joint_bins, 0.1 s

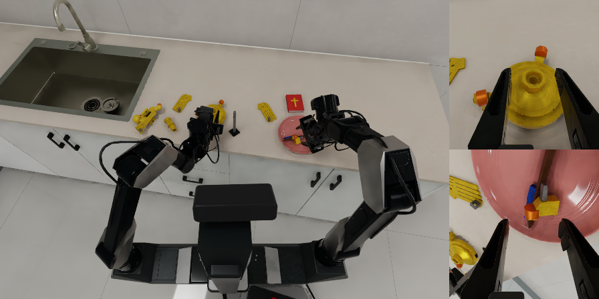R joints 10 99 -68 29 5 78, 357 -268 64, 49 16 -86, -79 -33 -51, 45. L joints -39 127 -59 -61 27 4, 468 46 71, 96 -23 -14, -25 -96 -11, 44. Camera -115 -7 798, 50 1 -87, -2 -100 -2

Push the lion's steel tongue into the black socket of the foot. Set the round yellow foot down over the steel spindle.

128 129 126 129 128 128 109 128 128 128 128 128 128 108
